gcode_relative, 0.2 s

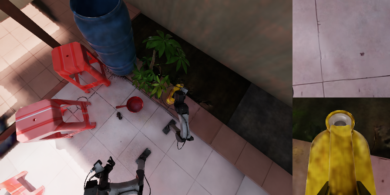R 221 -492 352, 22 -75 -63, -96 -29 1, 24. L 270 390 313, 47 0 -88, -1 -100 0, 98. Camera 283 -108 1137, 16 -16 -97, -72 -70 0

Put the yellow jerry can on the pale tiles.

T1 G91 G1 X-1.2 Y2.2 Z12.8 A0.3 B0.4 C0.0 S0.0
